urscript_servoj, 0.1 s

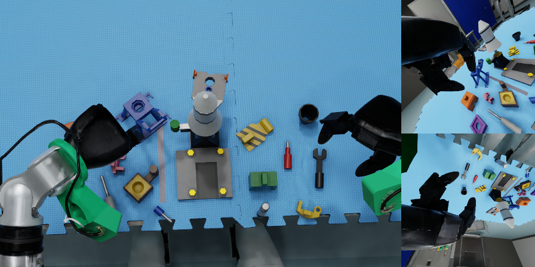R joints -25 -59 5 22 -5 -39 40, 285 -208 190, -15 34 -93, 67 72 16, 62, tips -5 46 136, -8 118 134, -43 38 56. L joints -35 47 -7 10 47 -50 -29, 325 162 164, 30 16 -94, -35 93 5, 39, tips 9 -63 134, 7 -108 136, -37 -38 67. Camera 79 29 1040, 29 -2 -96, -7 -100 0
servoj([-0.4315, -1.0337, 0.0934, 0.3919, -0.0859, -0.6841, 0.6963]) # right
rq_move(105) # right
set_thumb([-0.005, 0.046, 0.136]) # right
set_index([-0.008, 0.118, 0.134]) # right
set_middle([-0.043, 0.038, 0.056]) # right
servoj([-0.6035, 0.8238, -0.1262, 0.1752, 0.8228, -0.8713, -0.5027]) # left
rq_move(158) # left
set_thumb([0.009, -0.063, 0.134]) # left
set_index([0.007, -0.108, 0.136]) # left
set_middle([-0.037, -0.038, 0.067]) # left

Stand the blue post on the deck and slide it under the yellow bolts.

rq_move(110) # right
set_index([-0.008, 0.119, 0.134]) # right
servoj([-0.6112, 0.8117, -0.1624, 0.1286, 1.0599, -0.9472, -0.3182]) # left
rq_move(167) # left
